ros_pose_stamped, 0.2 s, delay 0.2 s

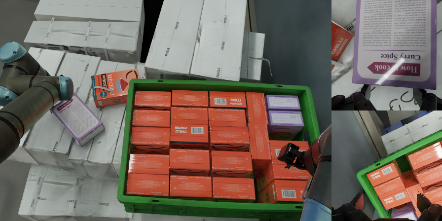R 383 -295 410, 16 -14 -98, 29 95 -9, 88. L 634 500 29, 6 -21 -98, -82 54 -17, 71. Camera 113 -30 1061, 48 10 -87, 21 -98 0
right_pose: {position: {x: 0.3834, y: -0.2953, z: 0.4099}, orientation: {x: 0.139, y: 0.984, z: -0.060, w: 0.091}}
right_gripper: {position: 0.0876}
left_pose: {position: {x: 0.6340, y: 0.5002, z: 0.0293}, orientation: {x: 0.466, y: -0.878, z: 0.108, w: 0.023}}
left_gripper: {position: 0.0708}

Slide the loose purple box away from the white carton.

right_pose: {position: {x: 0.3865, y: -0.2686, z: 0.4071}, orientation: {x: 0.182, y: 0.979, z: -0.077, w: 0.044}}
left_pose: {position: {x: 0.6264, y: 0.4728, z: 0.0314}, orientation: {x: 0.424, y: -0.899, z: 0.107, w: 0.026}}
left_gripper: {position: 0.0706}
